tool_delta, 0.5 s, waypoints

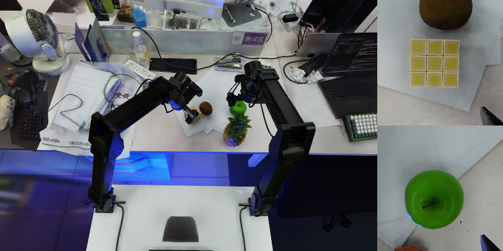R 248 788 518, -2 97 24, 99 0 11, 87. L -2 801 488, 28 93 23, 64 -1 -77, 87. Camera 911, 2 89 46, 100 -2 0

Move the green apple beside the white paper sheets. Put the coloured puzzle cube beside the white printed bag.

R503501529500500500501 L508504531501500499487
